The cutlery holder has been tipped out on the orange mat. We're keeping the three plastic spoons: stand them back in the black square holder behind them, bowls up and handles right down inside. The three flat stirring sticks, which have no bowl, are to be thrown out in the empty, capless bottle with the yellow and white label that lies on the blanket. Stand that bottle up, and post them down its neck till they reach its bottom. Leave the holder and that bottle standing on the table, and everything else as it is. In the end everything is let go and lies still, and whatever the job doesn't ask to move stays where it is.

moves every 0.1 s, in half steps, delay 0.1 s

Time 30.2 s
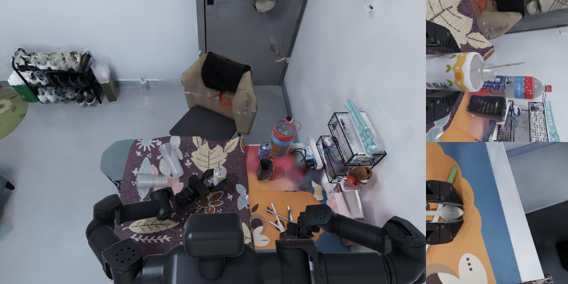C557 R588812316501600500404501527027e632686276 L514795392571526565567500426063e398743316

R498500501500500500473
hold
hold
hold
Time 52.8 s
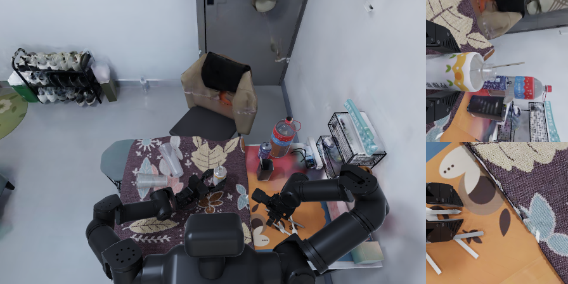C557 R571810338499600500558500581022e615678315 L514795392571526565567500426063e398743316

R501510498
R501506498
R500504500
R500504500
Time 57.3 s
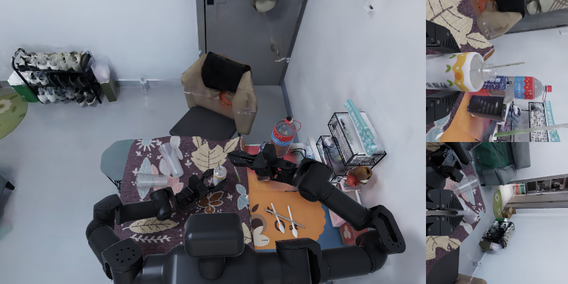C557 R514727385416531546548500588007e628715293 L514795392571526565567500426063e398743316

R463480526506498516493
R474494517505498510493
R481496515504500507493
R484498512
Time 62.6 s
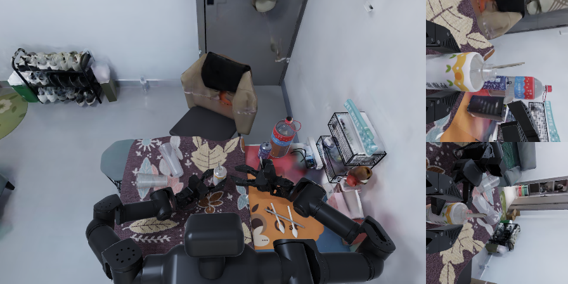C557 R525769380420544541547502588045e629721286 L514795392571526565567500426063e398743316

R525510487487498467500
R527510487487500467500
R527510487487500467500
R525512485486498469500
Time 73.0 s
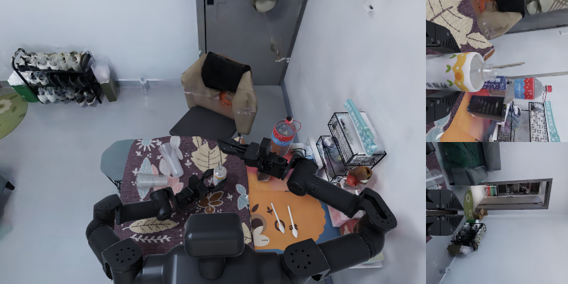C557 R505719392412512547547501588007e626706303 L514795392571526565567500426063e398743316

hold
R498498501
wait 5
R494506500
R489516501
R494530500
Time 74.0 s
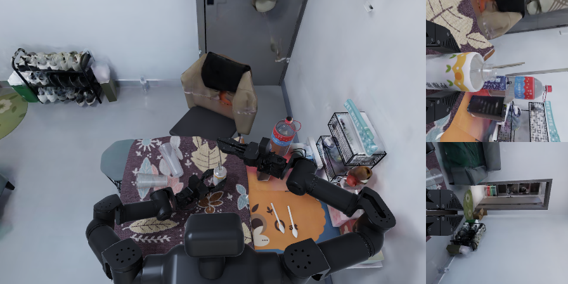C557 R504720393412512547547501588007e626706303 L514795392571526565567500426063e398743316

R502538501
R504542499
R505542497
R506558493
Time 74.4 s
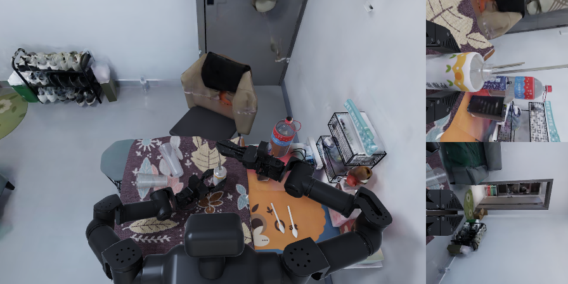C557 R505726393412512547547500588007e626708304 L514795392571526565567500426063e398743316

R510572495
R511578493
R510576495
R508576494
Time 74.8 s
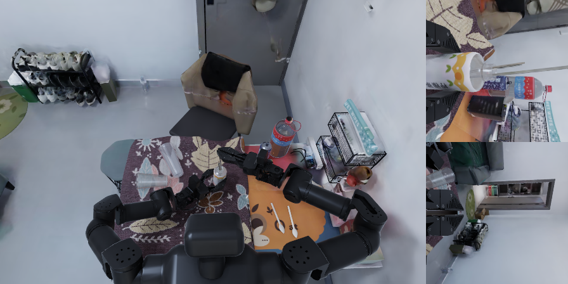C557 R506738392412511547547500588007e625712304 L514795392571526565567500426063e398743316

R508572494
R506548495
R506538495e497522497
R506534495e497522497
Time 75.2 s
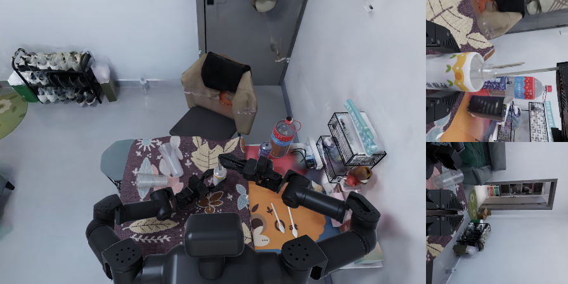C557 R508750391412512547547500588007e624716304 L514795392571526565567500426063e398743316

R505536497
R504530499
R503526497
R503522497
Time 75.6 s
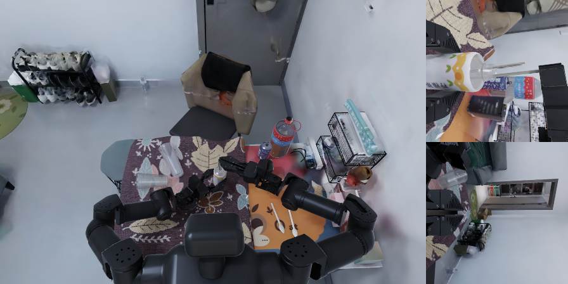C557 R508755391412512547547501588007e624719304 L514795392571526565567500426063e398743316

R503520497
R502518499
R502520499
R502516499
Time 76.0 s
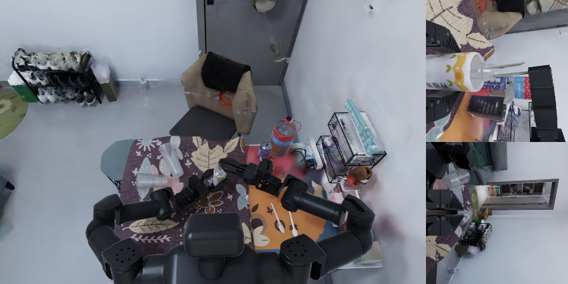C557 R509758390412512547547501588007e623720304 L514795392571526565567500426063e398743316

R501512496
R501506498
R501504498
hold
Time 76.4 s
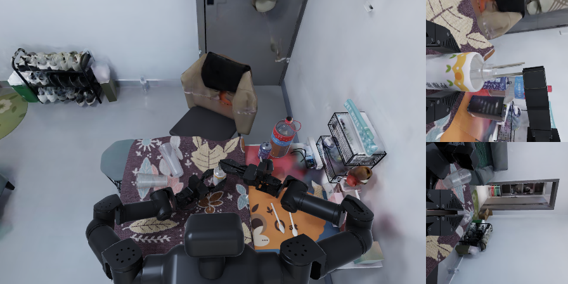C557 R509759390412512547547501588007e623720305 L514795392571526565567500426063e398743316

hold
R500502500500500500539 L500500500500500500532
R500502500500500500539 L500500500502500501532
R527500485500496500533 L489490488502500499526
R553500470499494498515 L478482477501500498511
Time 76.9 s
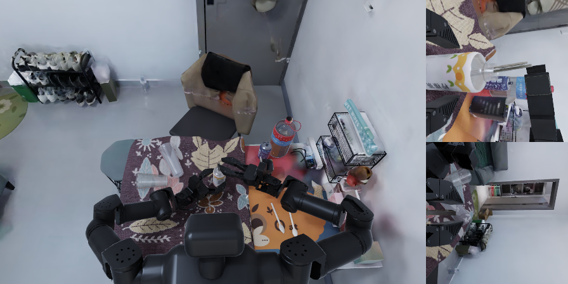C557 R509759389412512546546501589036e623720304 L513796392571527565567501426088e397743316

R571502467497496495505 L471482470
R542498479 L485484481
R534508479497486491500 L478480477
R534516469493472483500 L465472464
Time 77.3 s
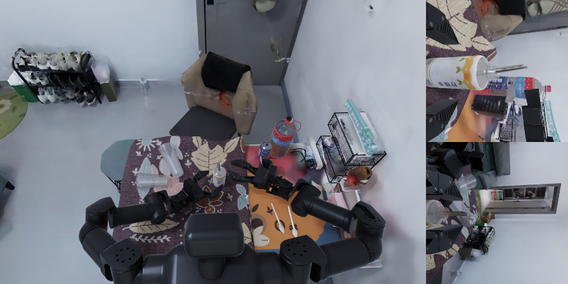C557 R519761381409517537538502592045e628715297 L507793386571527565567500426095e390740311

R545514482496472480500 L458460460
R538508484497472482500 L462450459
R525504493499484489500 L476460474
R521502498501488490500 L480458475
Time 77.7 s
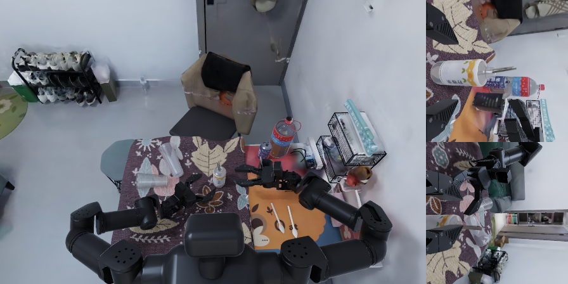C557 R526764377406528519521502598045e628712296 L498787379571527565568500426095e382734304

R522510488500482487500 L474446469
R526508489502480486500 L468436467
R528510483501474484500 L485458481e476482468
R531512480501470482500 L500480494e494500486
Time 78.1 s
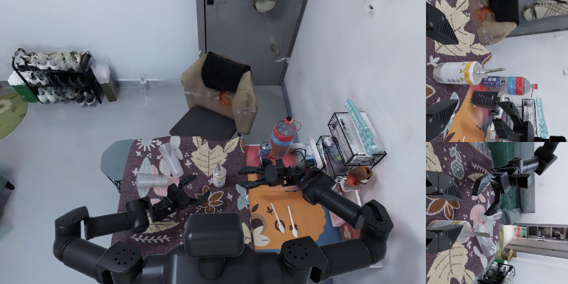C557 R531768372408538503504502600045e628711297 L492779374571527565568501426095e376729298

R532512483504470480500 L505492497
R531514480504470480500 L504492499
R531514480504468480500 L504492499
R533514481506468481500 L504492499
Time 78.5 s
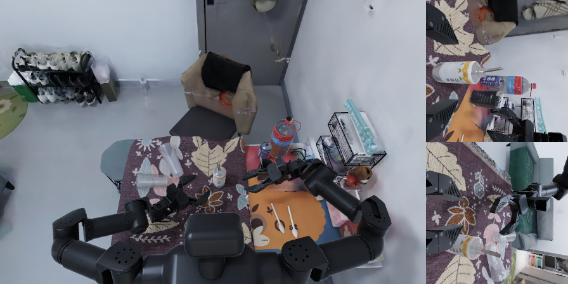C557 R538772366416552482480502598045e627711301 L493778374571527565568500426095e376729297

R532514483508470481500 L502494499
R531514480508470481500
R529514480510468482500
R529514480511468483500
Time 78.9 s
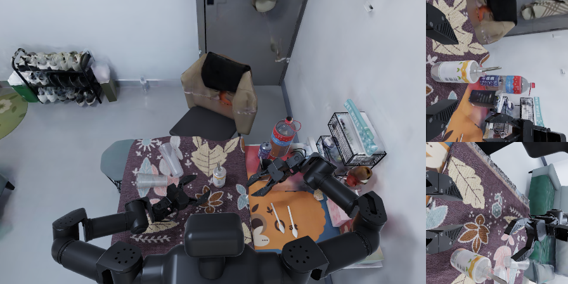C557 R545776360430564467458501591045e625712305 L493778374571527565567501426095e376729297

R532514478511468483500e493510508
R532514476511468483500e494510507
R530518476513468485500
R531518474513468485500
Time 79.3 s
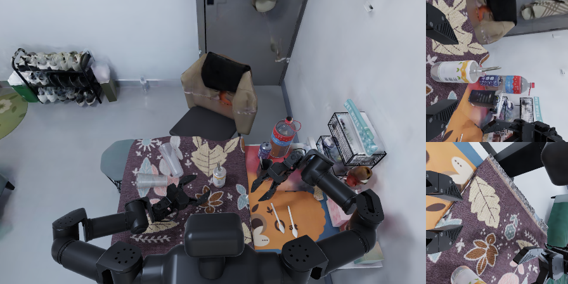C557 R552780355449575459438501578045e624713306 L493778374571526565567501426095e376729297

R530516476515468486500
R528516475517468486500
R529516473516468488500
R533516472516468488500
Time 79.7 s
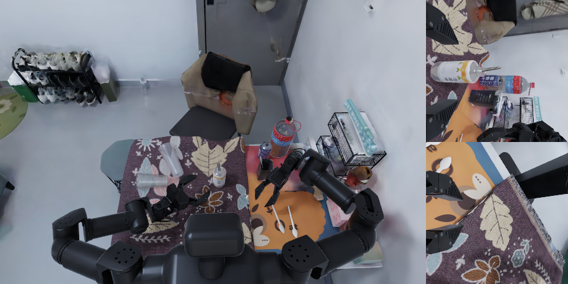C557 R558784349467584457421500561045e624712306 L493777374571526565567501426095e376729297

R535516475516468488500
R535516475517468491500
R533518474519468491500
R533518472519468491500
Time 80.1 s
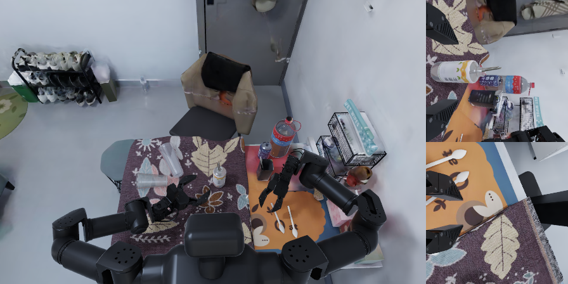C557 R565788345482591462410500544045e625712304 L493777374571526565567501426095e376729297

R532518470519468493500
R533518472518468495500
R534518471518468495500
R532518470520468498500
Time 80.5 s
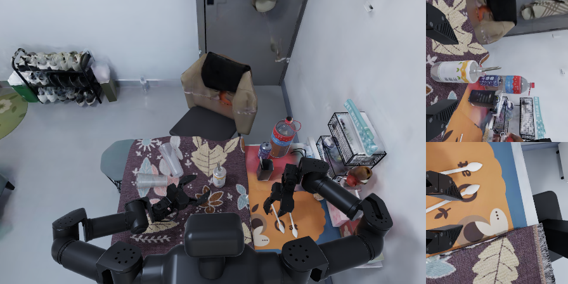C557 R572792339495597475402500518045e628710299 L493777374571526565567501426095e376729297

R531518472520468498500
R533518472520468498500
R533516472520468502500
R531514474518472501500
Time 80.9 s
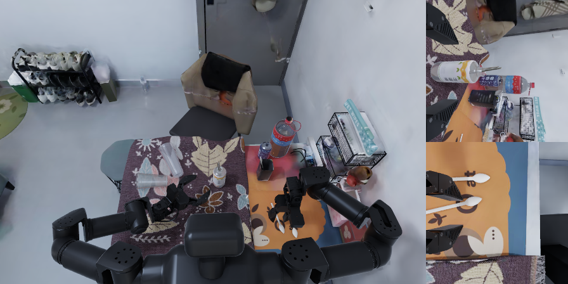C557 R578796334500599487400500496045e630707293 L493777374571526565567501426095e376729297

R522508484511484499500
R512512489506490500500
R510518495506490502500
R509518490504492501500
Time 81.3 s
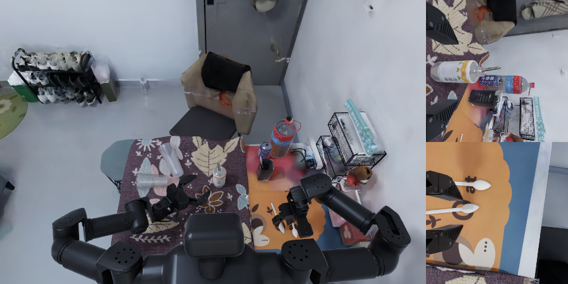C557 R582800331500600496401500483045e632705287 L493777374571526565567501426095e376729297

R507514492504494501500
R506512493
R506512493502496499500
R506512493502494499500
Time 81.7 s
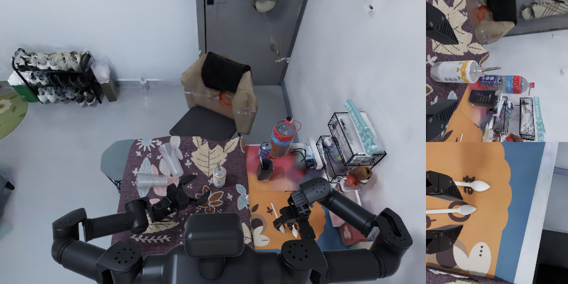C557 R583803330500600498402500479045e632704285 L493777374571526565567501426095e376729297

R506512493504494501500
R506506495
R503502497
hold
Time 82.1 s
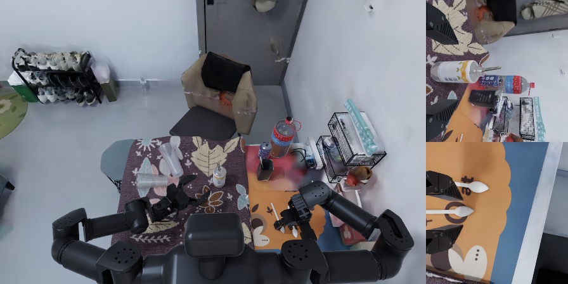C557 R584804330500600500403500476045e632704284 L493777374571526565567501426095e376729297

hold
hold
R502506499498500499487
R504512499498500499487
R504514499501498498490
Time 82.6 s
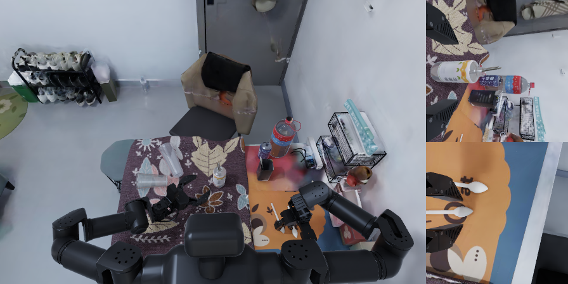C557 R584805330500600499403500476036e632704284 L493777374571526565567501426095e376729297

R502510501
R499510498
R498512499
R498510499
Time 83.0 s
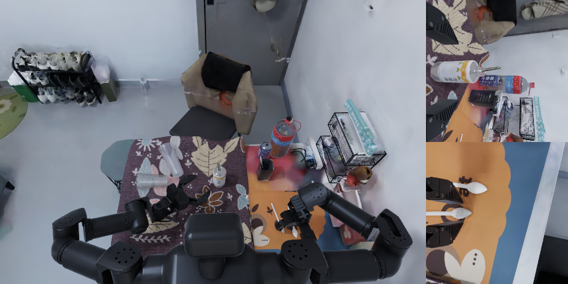C557 R585807329501600500403501476033e632705285 L493777374571526565567501426095e376729297

R500512500
R500514500
R500510500
R500510500
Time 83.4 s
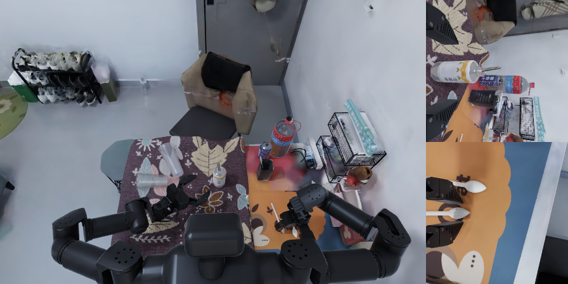C557 R585810329501600500403501476033e632705285 L493777374571526565567501426095e376729297

R500514500
R498510499
R498506499
R499504502
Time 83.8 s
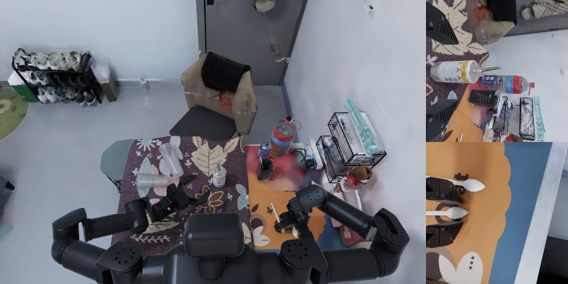C557 R585812329501600500403501476033e632706286 L493777374571526565567501426095e376729297

R500504500
R499504502
R500504500
R500504500
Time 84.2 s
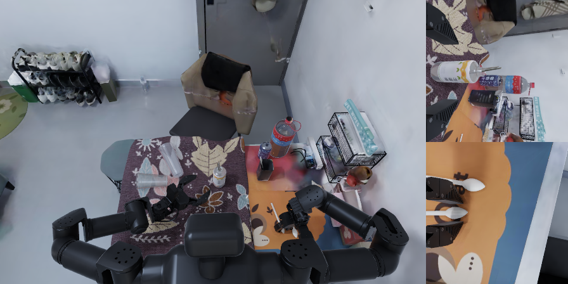C557 R585812329501600500403501476033e632706286 L493777374571526565567501426095e376729297

R500504500
R500500500
hold
R500498500
R500496500
hold
R502498501500500500466
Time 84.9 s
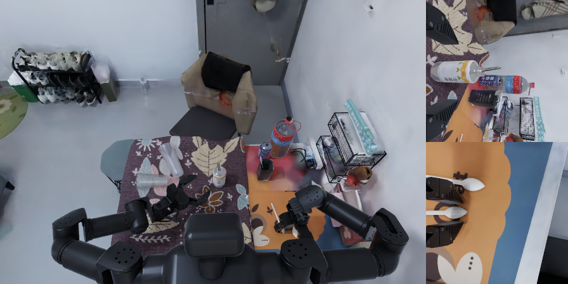C557 R584812329501600500403500476033e632706286 L493777374571526565567501426095e376729297

R501498502500500500466
R499498502500500500476
R499498502500500500478
R499498502502500501478
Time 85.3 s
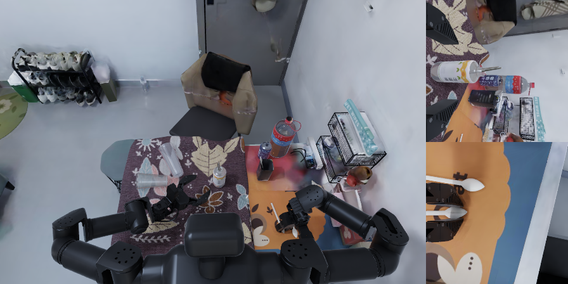C557 R585812329501600499403501476022e632706286 L493777374571526565567501426095e376729297

R499498502502500501478
hold
hold
hold
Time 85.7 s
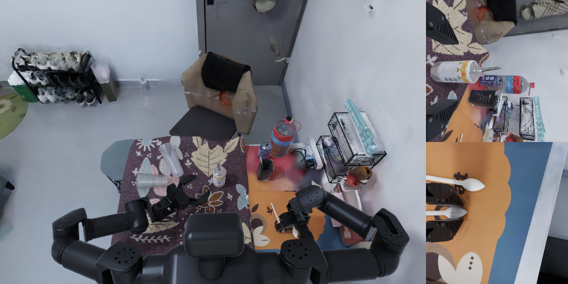C557 R585812329500600500403500476022e632705286 L493777374571526565567501426095e376729297

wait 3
R499466502
R499430502498502499490
R501428511494516498490
R499442516490528497490
R499460518488534498490
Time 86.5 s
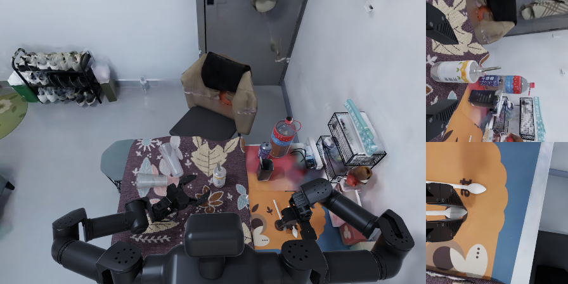C557 R585799330502600494401501487022e632704284 L493777374571526565567501426095e376729297

R495470517487536500490
R497474516487536500490
R497474516487536500490
R497474516485536502490
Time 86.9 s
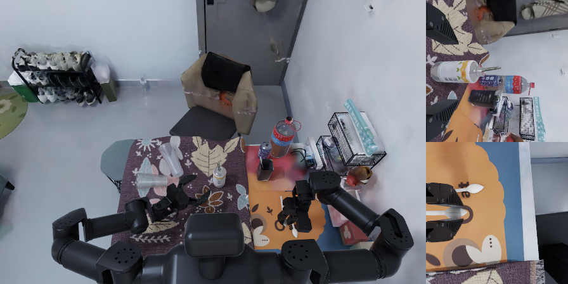C557 R584792332498599485401500514022e632704285 L493777374571526565567501426095e376729297

R495474515487536502490
R495474515487536502490
R498472514486536504490
R499472516488536507490
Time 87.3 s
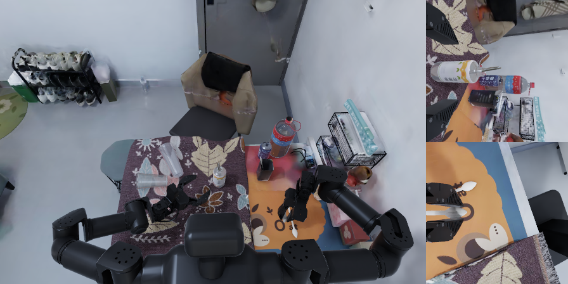C557 R582787335490596475408501539022e632704286 L493777374571526565567501426095e376729297

R499472516488536507490
R499472518488538507490
R498472520488536507490
R498472522487536509490
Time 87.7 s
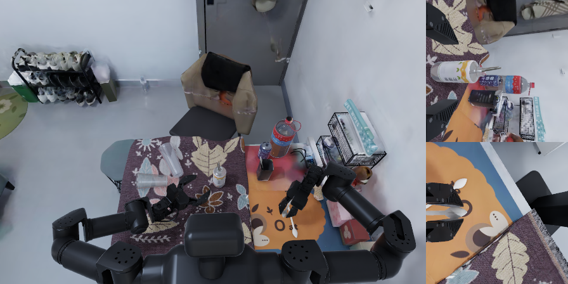C557 R581781338479593471420501559022e632703284 L493777374571526565567501426095e376729297

R495470524488536511490
R496470528488536511490
R495470530490534514490
R494470534489534516490
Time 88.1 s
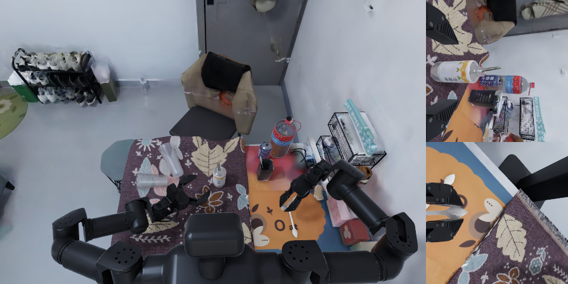C557 R579774344462587470440501580022e632702284 L493777374571526565567501426095e376729297

R495470536489536516490
R492470539491534516490
R492468541493534517490
R491468545492534519490
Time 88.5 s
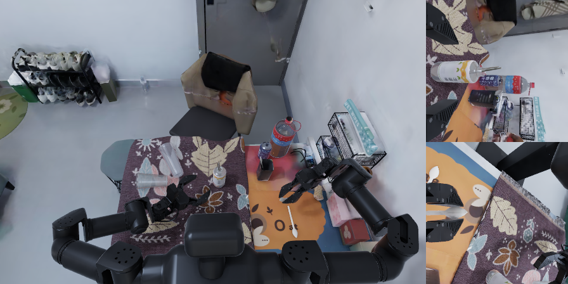C557 R577768351444579476462501592022e632702283 L493777374571526565567501426095e376729297

R492468548494532521490
R491468552494532521490
R488470553494532521490
R485468556498530522490
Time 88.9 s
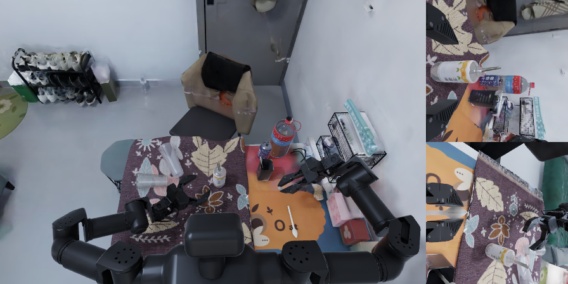C557 R575761362428568488485501599022e632702283 L493777374571526565567501426095e376729297

R485468558499530525490
R486470561499530525490
R485472562499528525490
R489486536498516514490
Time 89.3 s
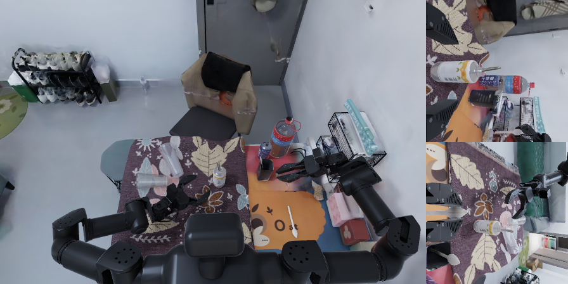C557 R572753375416554506507500600022e632702284 L493777374571526565567501426095e376729297

R490488534500516515490
R486474552502524521490
R492486535500516515490
R489488536502516515490
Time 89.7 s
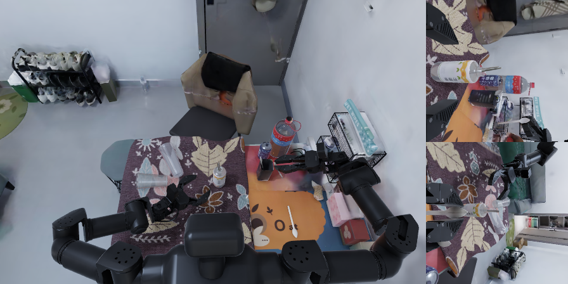C557 R570749382412545516518500598022e632703285 L493777374571526565567501426095e376729297

R486478554504524522490
R490488534502516515490
R488490534502516513490
R484478554506522521490
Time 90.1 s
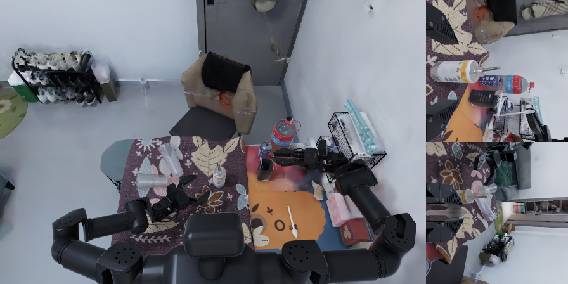C557 R568743393411532532534500594022e632704286 L493777374571526565567501426095e376729297

R486488533504514516490
R478512533503512511490
R467522548506516514490
R466528536503512511490
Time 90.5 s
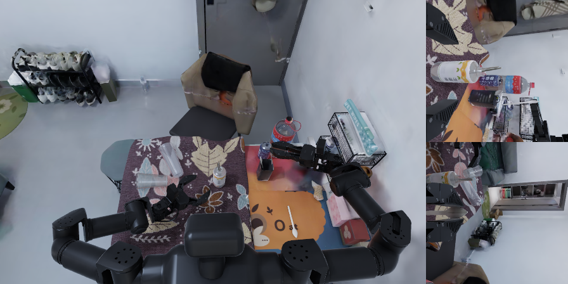C557 R564742402413519545545500589022e631706289 L493777374571526565567501426095e376729297

R489550509499504504490
R506566495
R511584491
R509586490e491542510
